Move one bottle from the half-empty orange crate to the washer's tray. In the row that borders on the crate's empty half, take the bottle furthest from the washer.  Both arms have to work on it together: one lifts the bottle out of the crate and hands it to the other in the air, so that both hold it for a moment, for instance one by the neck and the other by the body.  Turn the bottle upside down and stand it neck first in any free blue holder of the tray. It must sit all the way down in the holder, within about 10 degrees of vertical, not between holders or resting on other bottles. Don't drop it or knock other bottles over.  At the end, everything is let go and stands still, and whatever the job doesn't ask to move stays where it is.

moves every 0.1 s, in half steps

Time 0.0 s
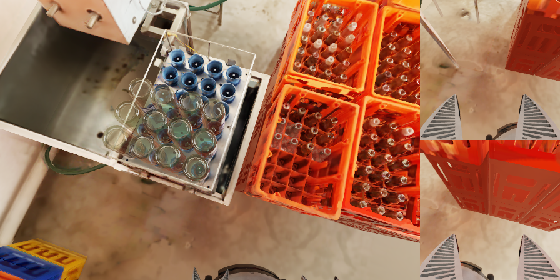C576 R607760174501588548600501495119e593653058 L499760181503587549600499495119e481654064 E500533

L500500500500500500460 E499497
L500500500500500500460
L500500500500500500460
L500500500500500500474
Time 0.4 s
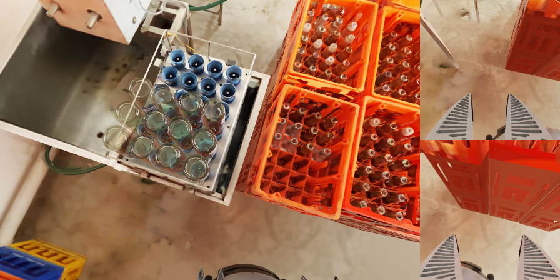C576 R607760174501588548600501495119e593653058 L499760181503587549600499495060e481654064 E500533

L500500500500500500483
hold
hold
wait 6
L538468534506508498500e501502516
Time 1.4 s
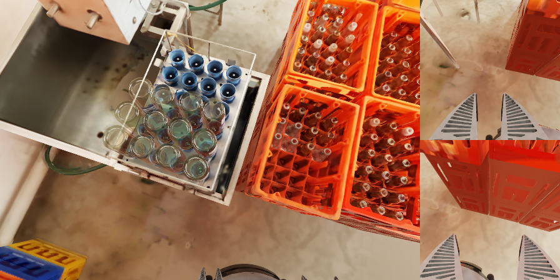C576 R607760174501588548600501495119e593653058 L500759182504587550600499494048e482654066 E500533

L636382611521528489500e505504554
L749270676539552482500e507504602
L670324628529536489500e504500578
L687292599533542488500e504494588
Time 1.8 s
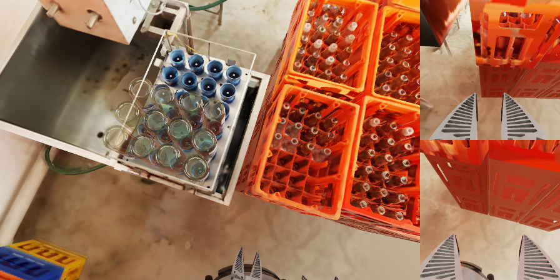C576 R607760174501588548600501495119e593653058 L539726205527574561594493467048e483654079 E500533

L755238561539560488500e510486608
L680300543532542490500e508488580
L619348510524532497500e503486566
L603384485518528499500e503486554
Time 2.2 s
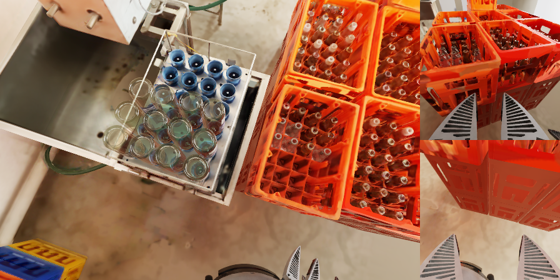C576 R607760174501588548600501495119e593653058 L576689210551560562579497439048e484652093 E500533

L564420495514516499500e502492534
L508480504
hold
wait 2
R500498506502500502500e504500502
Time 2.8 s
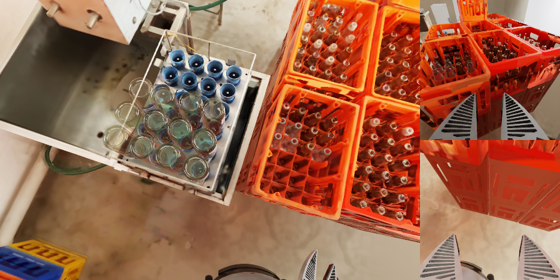C576 R607760174501588548600501495119e593653058 L580683209553557563576500436048e484651097 E500533

R501490526508498508500e512502501
R505476552519496515500e524504503
R512458575527494519500e538506504
R519434591535490520500e548506507
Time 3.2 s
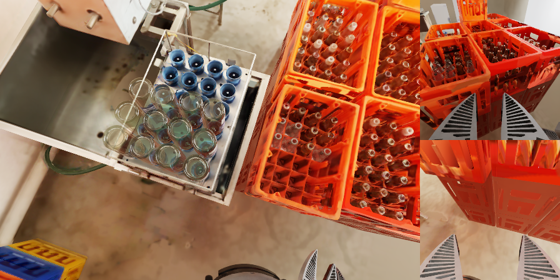C576 R607753185490579560599513500119e598654058 L580683209553557563576500436048e484651097 E500533

R531404602543486522500e557506509
R544372604549484521500e563504511
R553344595553480517500e567500510
R558322577557478511500e569498512
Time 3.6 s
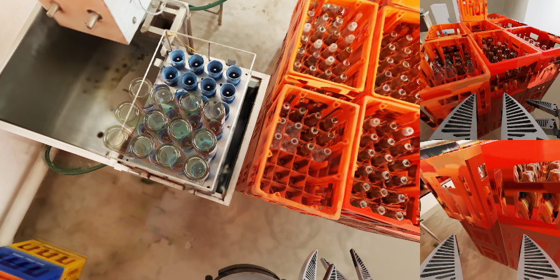C576 R615727203471552581595525519119e610654060 L580683209553557563576500435048e484651097 E500533

R561308555556476505500e567494510
R558308529554474501500e565492513
R553318509552474495500e561490513
R546338494546476492500e555488513
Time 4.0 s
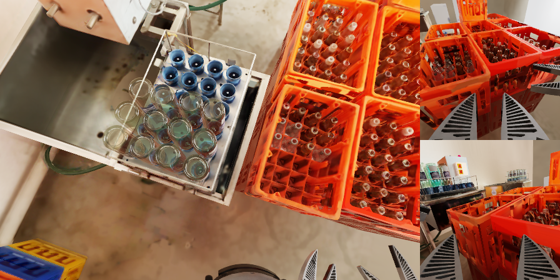C576 R625690208455520587589514543119e622653062 L580683209553557563576500435048e484651097 E500533

R537366484538480490500e545488512
R527400483528484491500e534490508
R517440489518492493500e520494505
R510474497508498496500e508498504
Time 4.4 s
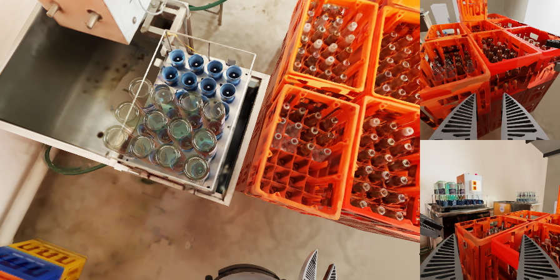C576 R630673205448508585585501552119e628651063 L580683209553557563576500435048e484651097 E500533

R502492500
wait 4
B505499500
B510498500
B515497500
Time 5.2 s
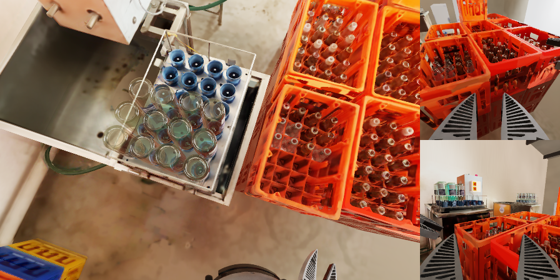C576 R630672206448508585585500552119e628651064 L580683210553557563576500435048e484651097 E500533

B519497500
B521496500
B522495500
B522495500
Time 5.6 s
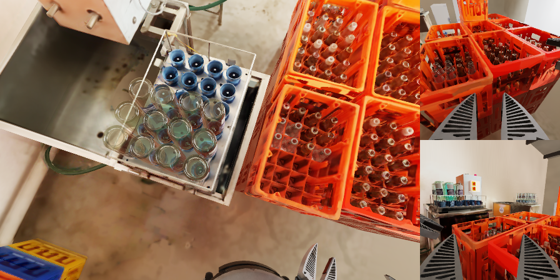C576 R631672210448508585585500552119e629651068 L581683214553557563576500435048e485651102 E500533

B523494500
B523494500
B523494500
B523494500
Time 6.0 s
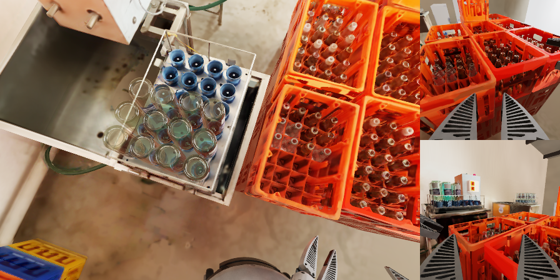C576 R632672215448508585585500552119e630651073 L582683219553557563576500435048e486651107 E500533

B523494500
B522495500
B522495500
B522495500
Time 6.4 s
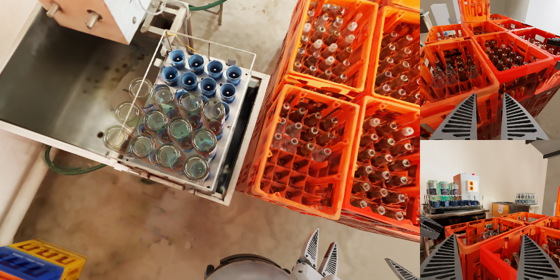C576 R633672220448508585585500552119e631651078 L583683224553557563576500435048e487651112 E500533

B523494500
B523494500
B523494500
B523494500
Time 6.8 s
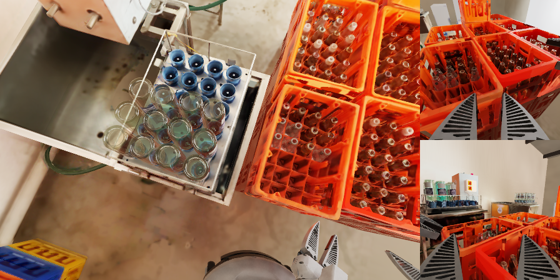C576 R634672225448508585585500552119e632651083 L584683229553557563576500435048e488651117 E500533

B523494500
B523494500
B522494500
B522494500
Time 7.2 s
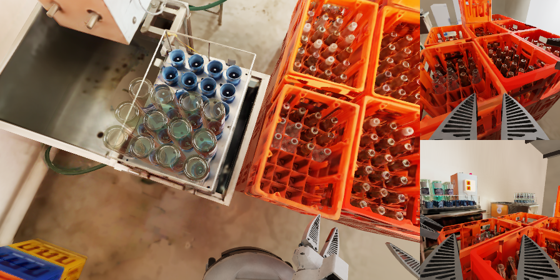C576 R635672230448508585585500552119e633651088 L585683234553557563576500435048e489651122 E500533

B522495500
B523495500
B523495500
B523494500
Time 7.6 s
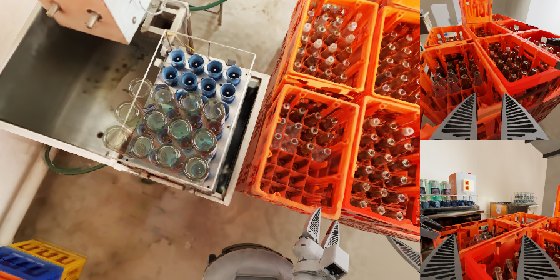C576 R636672235448508585585500552119e634651093 L586683239553557563576500435048e490651127 E500533

B523494500
B523494500
B522494500
B522494500
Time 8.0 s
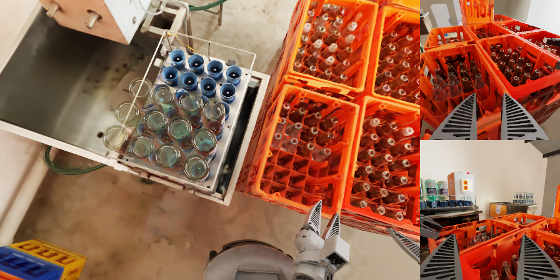C576 R637672240448508585585500552119e635651098 L588683244553557563576500435048e491651132 E500533

B522494500
B523495500
B523495500
B523495500
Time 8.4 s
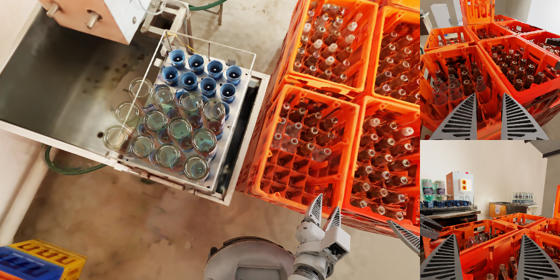C576 R638672245448508585585500552119e636651103 L589683249553557563576500435048e492651137 E500533

B523494500
B523494500
B523494500
B522494500
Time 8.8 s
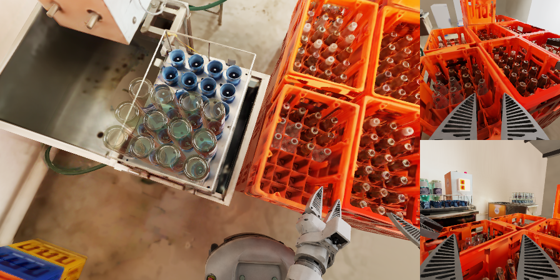C576 R639672250448508585585500552119e637651108 L590683254553557563576500435048e494651142 E500533

B522494500
B522494500
B522495500
B523495500
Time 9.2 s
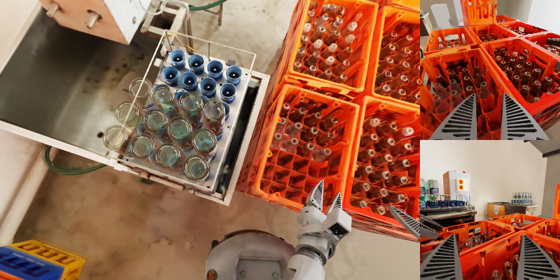C576 R640672255448508585585500552119e638651113 L591683259553557563576500435048e495651147 E500533

B523495500
B523494500
B523494500
B523494500
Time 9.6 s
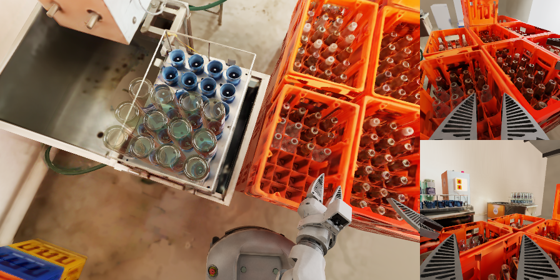C576 R641672260448508585585500552119e639651118 L592683264553557563576500435048e496651152 E500533

B523494500
B523494500
B522494500
B522494500
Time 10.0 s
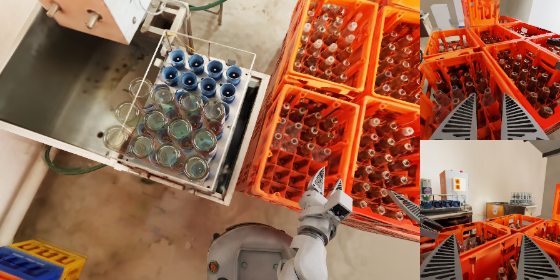C576 R643672265448508585585500552119e641651123 L593683269553557563576500435048e497651157 E500533

B522495500
B522495500
B523495500
B523494500
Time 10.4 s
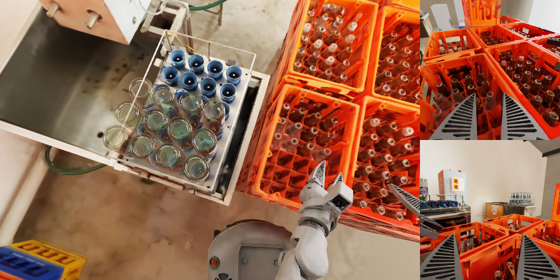C576 R644672270448508585585500552119e642651127 L594683274553557563576500435048e498651161 E500533

B518495500
B513496500
B508497500
B505497500
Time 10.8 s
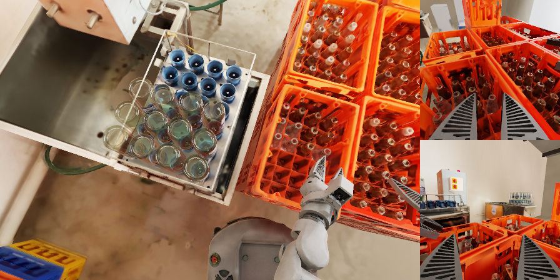C576 R644672273448508585585500552119e642651131 L595683277553557563576500435048e499651165 E500533

hold
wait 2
L502506504e502498506
L509520514498500500500e507498512
L519538525496500500500e515496519
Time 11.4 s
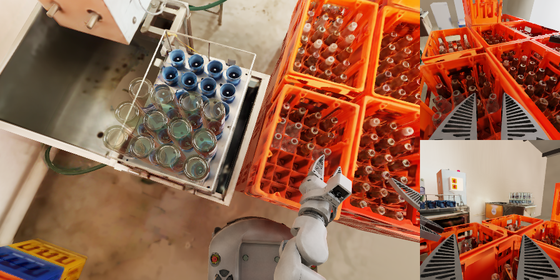C576 R644672273448508585585500552119e642651131 L595686279552558562577500436049e499651166 E500533

L530552534e523494527
L536564540496500502500e530492530
L540574538e534488536
L538574538496500504500e534486536
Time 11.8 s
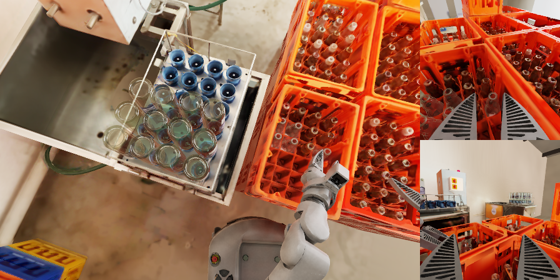C576 R644672273448508585585500552119e642651131 L602700286551561560577499436049e504649172 E500533

L536574530e534486536
L535564526498500504500e532486532
L529558518e528486529
L525540513498502502500e521488523
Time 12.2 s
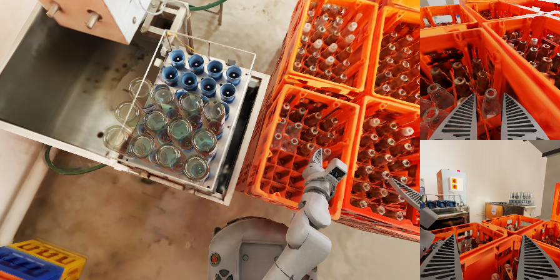C576 R644672273448508585585500552119e642651131 L607714290549564559577500436049e510647177 E500533

L514524507e515492515
L508506506e508496508
L504498506
L502496504
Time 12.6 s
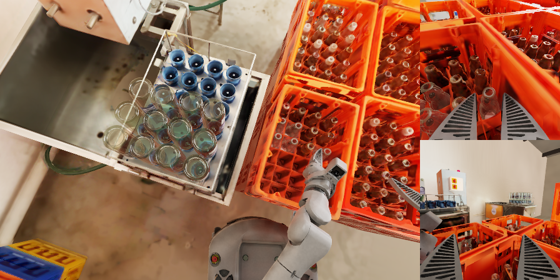C576 R644672273448508585585500552119e642651131 L608716290550565558576499435049e511646179 E500533

L502496504
L500498504
L500498504
hold
hold
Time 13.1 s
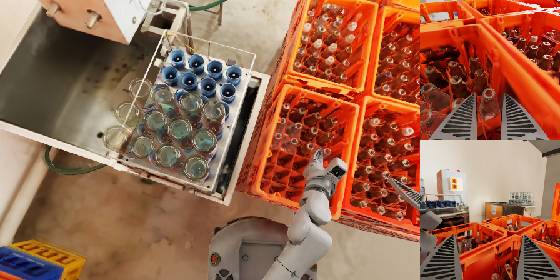C576 R644672273448508585585500552119e642651131 L609716290550565558576500435049e511646179 E500533

L502506506
L504514508
L507516510
L507514510
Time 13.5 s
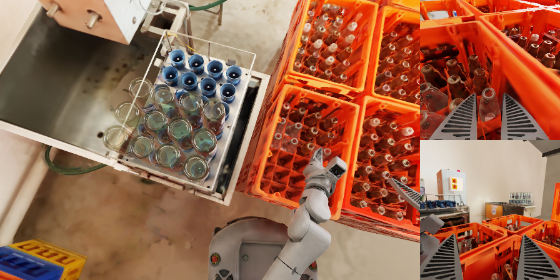C576 R644672273448508585585500552119e642651131 L610719291550565558576499435049e512645180 E500533

L505510510
L505510510
L505510510
L502508508
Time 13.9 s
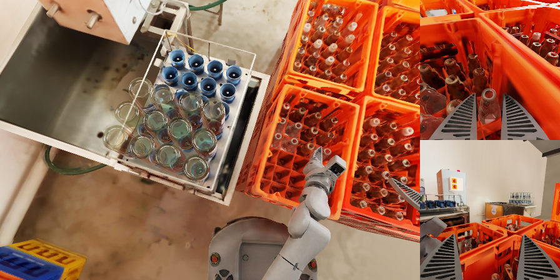C576 R644672273448508585585500552119e642651131 L611721293550565558576500435049e514644182 E500533

L502506506
L502506506
L502506506
L502506506
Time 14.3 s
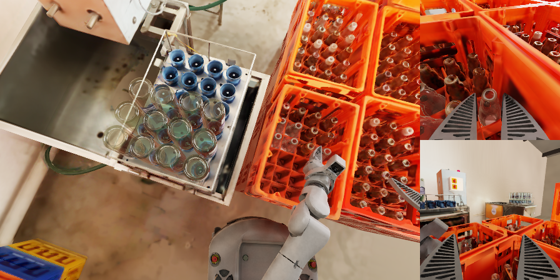C576 R644672273448508585585500552119e642651131 L611722294550565558576500435049e514643183 E500533

L502506504e495492514
L502504504e495492514
L498506506
L502506504
